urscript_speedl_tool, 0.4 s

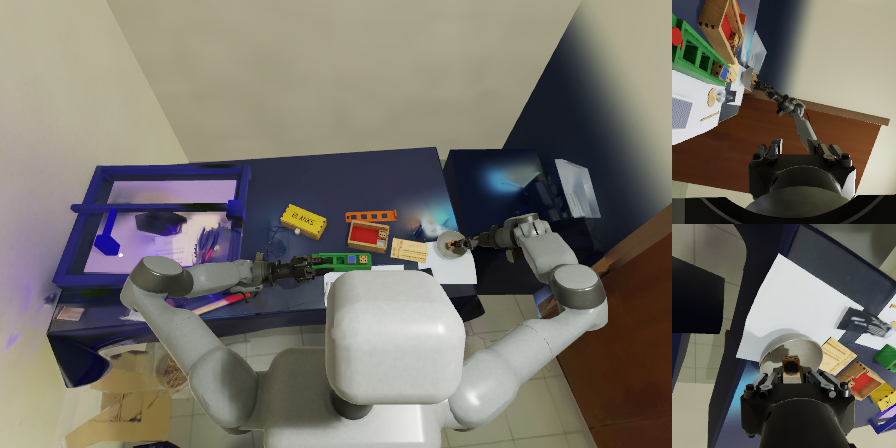R 431 1281 662, -49 81 32, -82 -30 -49, 27. L -26 1119 502, 99 -8 10, -10 -97 22, 45. Camera 1347, 0 86 50, 100 1 0

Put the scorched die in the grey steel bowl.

speedl(in_tool([0.007, -0.001, 0.002, 0.00, 0.00, 0.01]), a=5) # right
rq_move(136) # right
speedl(in_tool([-0.001, 0.000, 0.002, 0.01, -0.01, 0.00]), a=5) # left
rq_move(125) # left
